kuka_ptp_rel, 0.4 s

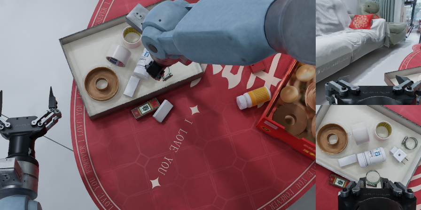R joints 55 80 -122 87 142 -34 12, 519 -101 62, 11 0 -99, 56 -82 6, 32. L joints 73 -80 -31 -114 -8 24 7, 534 198 127, 94 -17 -29, -18 -98 -1, 104. Camera 164 7 1101, 26 -7 -96, -26 -97 0

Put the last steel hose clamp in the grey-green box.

R: PTP_REL {A1 -3.51, A2 -0.52, A3 1.22, A4 -2.37, A5 -1.32, A6 -0.10, A7 0.72}
R: GRIP(0.0)
